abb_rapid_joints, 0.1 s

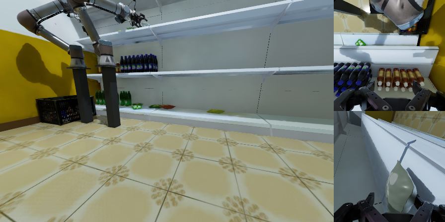R joints 64 -114 116 -151 -113 -76, 444 -398 49, 54 -70 -47, -28 37 -88, 87. L joints 50 -146 113 -78 -72 -36, 262 271 -36, 47 1 -88, 0 100 1, 87. Camera -991 -1208 -608, 91 35 -23, 36 -93 0
T_ROB_R: MoveAbsJ [63.6,-113.8,115.9,-151.1,-113.2,-76.3], vmax, fine, tool0;
T_ROB_R: g_MoveTo 86.8;
T_ROB_L: MoveAbsJ [50.0,-146.0,113.2,-78.1,-72.2,-36.0], vmax, fine, tool0;
T_ROB_L: g_MoveTo 87.5;

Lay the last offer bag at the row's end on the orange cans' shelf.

T_ROB_R: MoveAbsJ [65.5,-116.0,116.9,-149.3,-114.9,-75.1], vmax, fine, tool0;
T_ROB_R: g_MoveTo 87.2;
T_ROB_L: g_MoveTo 87.6;
